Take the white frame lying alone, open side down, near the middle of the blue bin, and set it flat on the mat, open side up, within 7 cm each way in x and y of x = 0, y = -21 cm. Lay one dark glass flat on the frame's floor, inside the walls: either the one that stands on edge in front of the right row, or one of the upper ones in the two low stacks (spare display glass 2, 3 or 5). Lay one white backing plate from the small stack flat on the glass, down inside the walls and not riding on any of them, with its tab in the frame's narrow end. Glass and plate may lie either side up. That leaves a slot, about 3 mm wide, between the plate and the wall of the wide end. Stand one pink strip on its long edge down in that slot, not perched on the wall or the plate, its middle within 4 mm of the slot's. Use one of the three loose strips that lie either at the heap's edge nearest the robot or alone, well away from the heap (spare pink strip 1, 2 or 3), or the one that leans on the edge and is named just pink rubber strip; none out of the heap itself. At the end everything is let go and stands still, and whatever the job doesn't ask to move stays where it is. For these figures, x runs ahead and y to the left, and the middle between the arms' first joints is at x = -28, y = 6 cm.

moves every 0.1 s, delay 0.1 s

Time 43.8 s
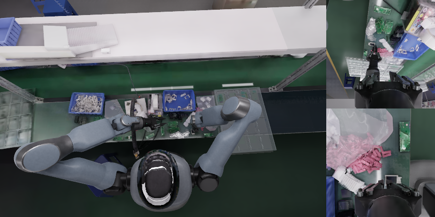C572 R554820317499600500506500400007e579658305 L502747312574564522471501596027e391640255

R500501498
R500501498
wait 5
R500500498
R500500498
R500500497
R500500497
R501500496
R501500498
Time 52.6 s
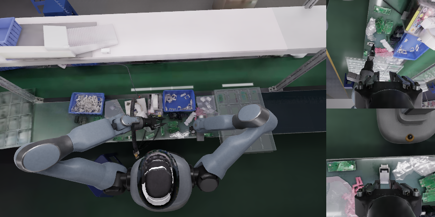C572 R555817314499599511400500497023e596662297 L502747312574564522471501596027e391640255

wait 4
R500501498
R500502496500499500500
R500502496
R500502496
R500502498
R500503498
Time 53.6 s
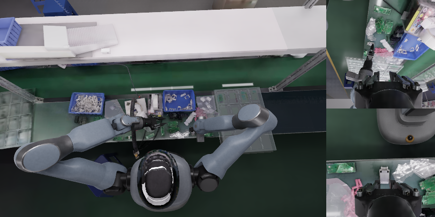C572 R555818312499599511400499496023e596662297 L502747312574564522471501596027e391640255

R500502498
hold
R500500497
R501500497
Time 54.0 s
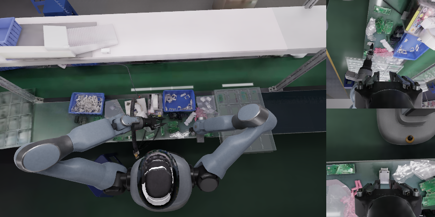C572 R555819312499599511400499496023e596663298 L502747312574564522471501596027e391640255

R501500496
R500500497
R500500498
hold
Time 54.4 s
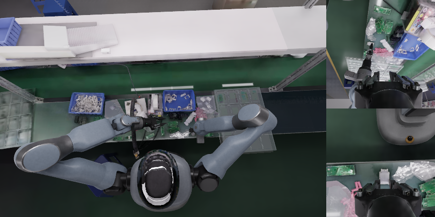C572 R555819311499599511400499496022e597663297 L502747312574564522471501596027e391640255

hold
hold
R501500499500500499514
R501500498500500499509
R500500499500500500506
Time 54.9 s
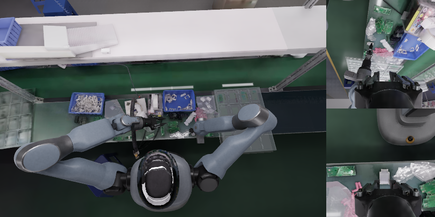C572 R555819310499599511400500496028e597663297 L502747312574564522471501596027e391640255

R500499499
R500494500
R500489501
R518489509500495500494
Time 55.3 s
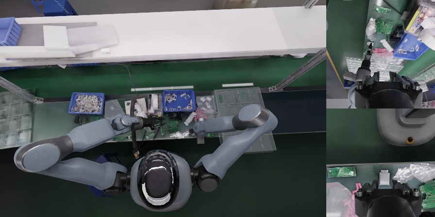C572 R555817310499599511400500496032e597662296 L502747312574564522471501596027e391640255

R535490515499491500494
R548496523499491499488
R550502526499490499488
R533507518500495499488
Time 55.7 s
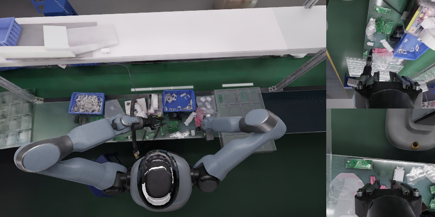C572 R568815314497600507402499481022e600657290 L502747312574564522471501596027e391640255

R514509511501501499493
R501507502
R500502503
R501500504
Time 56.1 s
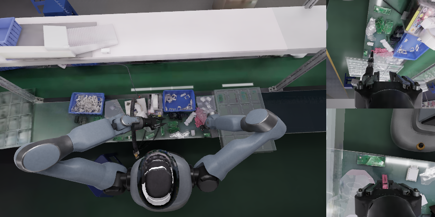C572 R573818317498600507402499480013e601659290 L502747312574564522471501596027e391640255

R501500504
R501500503
R500499502
hold
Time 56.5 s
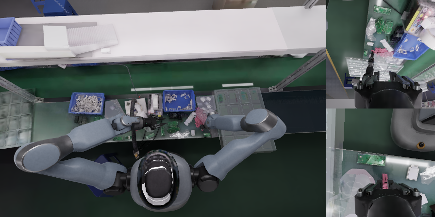C572 R573818318498600507402499480013e601659290 L502747312574564522471501596027e391640255

hold
R501501501
R501502501
R501503501
R500504500
R500504500
R500504500
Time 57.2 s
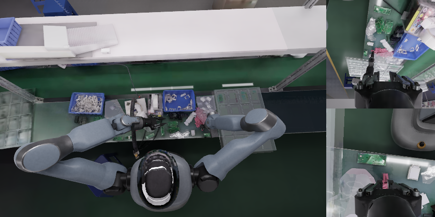C572 R574819318498600507402499480013e601660291 L502747312574564522471501596027e391640255

R500503500
hold
hold
hold
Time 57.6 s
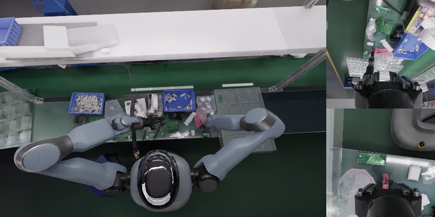C572 R574820318498600507402500480013e601661291 L502747312574564522471501596027e391640255

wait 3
R500501499500500500495
R500501499500500500495
R500500499500500500495
hold
hold
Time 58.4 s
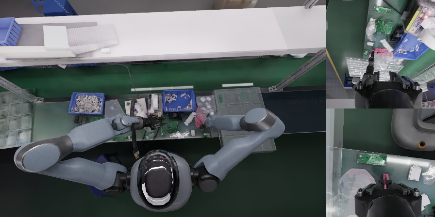C572 R574820318498600508402500480006e601661291 L502747312574564522471501596027e391640255

hold
R500494499
R500488499499500500506
R497475500
R496464502
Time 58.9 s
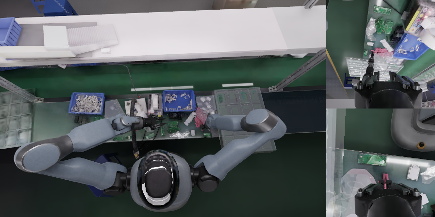C572 R574817318498600507402500480006e601658289 L502747312574564522471501596027e391640255

R486463503495512504500
R477466502489523507500
R471468510488527508500
R470469513487529508500
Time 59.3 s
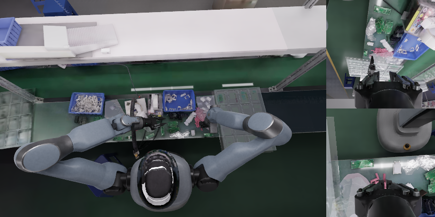C572 R566803316491599495400491504006e597649284 L502747312574564522471501596027e391640255

R469470511486529509500
R470471511487529508500
R470472510486529508500
R471472508485529508500
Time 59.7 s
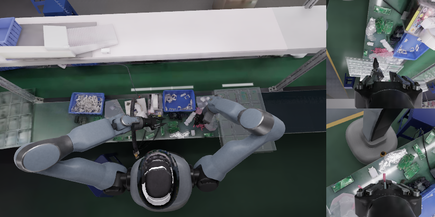C572 R550790317472594481415484550006e588644286 L502747312574564522471501596027e391640255

R471473508486529508500e500499498 L505505502500500500494
R471473506486529508500e515503492 L510509503500500500494
R467472507486529510500 L521519505500500500489
R469473507487527509500 L530526507500500500492
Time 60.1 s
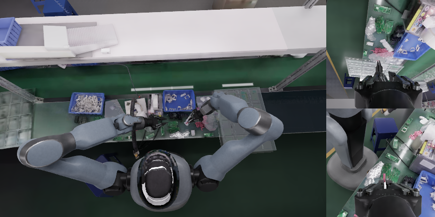C572 R536779319450584478447491585006e587643285 L505749314574564522471500596021e394640261

R481482504490519506500e523506486 L535531507499501500494
R487488501494512504500e530510485 L536531508
R491492501498506503500 L532528508
R496496499 L528525507
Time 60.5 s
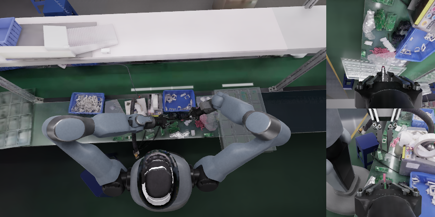C572 R528772321439577482471500596006e593644282 L518761317574564522471501596014e406644281

R499498499e511506496 L520517506e513519527
R499499500e514508495 L514511504e503517519
R498498500 L508505503
L505504502
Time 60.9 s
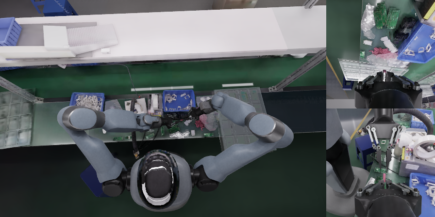C572 R528771321438577482472500596006e596646280 L526768319574564522471501596014e412650291

L503503501
L502501500e497505503
Le496504502
hold
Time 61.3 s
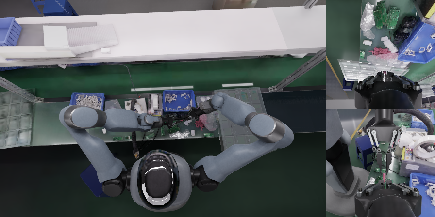C572 R528771321439577482472500596006e596646280 L527769319574564521471501596014e412651293

hold
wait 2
L500500500501500500495
L500500500501500500495
L500500499500500500493
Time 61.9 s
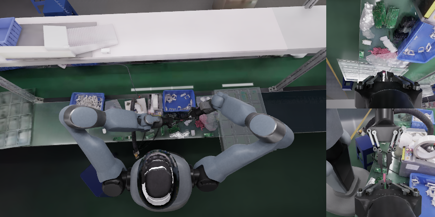C572 R528771321439577482471500596006e597646280 L527769320574564522471500596011e412652293

Le496503501
Le496503501
hold
hold
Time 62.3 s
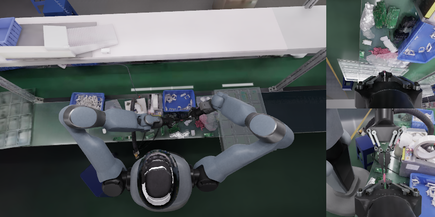C572 R528771321439577482471500596006e597646280 L527769319574564522471500596005e411652293

R500500501500500500514
R500500501500500500511 L500500500499500500506
R500500501500500500508 L500500500483485495500
Re507505499 L500500501467471491500
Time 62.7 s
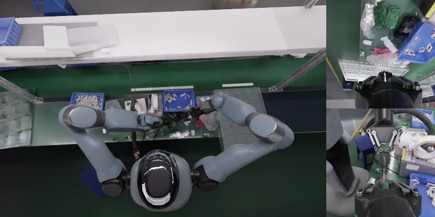C572 R528771321439577482471500596016e597646280 L527768320574564522467506594005e410654293

R499500500e508506498 L500501499462468489500
R498499500 L501499499462467489500e470536506
R498498499 L501500500462467489500e472536505
R498498498 L502499498462467488500
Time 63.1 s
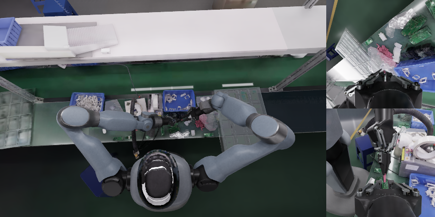C572 R527771321439577482471499596016e599647279 L527768320573564523435556551006e399666295

R497498498 L501500500462467489500
R497498498 L501499499462467489500
R498498499 L501499500479482493500
L501499500495496498500
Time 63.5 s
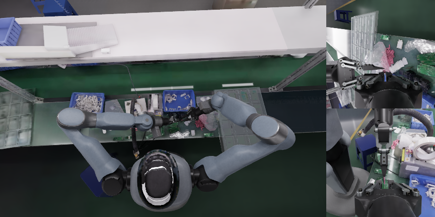C572 R527770321438577482472499596016e599647279 L526768321573564524438577484006e391677296

hold
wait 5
R500499500
hold
R500499500500500500494
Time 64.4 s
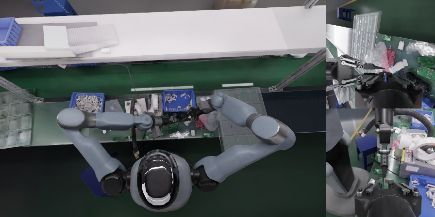C572 R526770320439577482471500596016e599647279 L527768321573564524439577481006e390679296

R500499500500500500494
R500499500500500500492
R500500500500500500493
R500500500500500500495 L500500500500500500514
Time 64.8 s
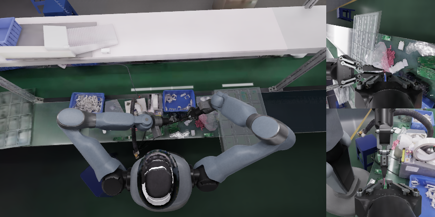C572 R526770321439577482471499596006e599647278 L527768321573564524439577481006e390679296

L500500500500500500511
L500500500500500500507
hold
hold
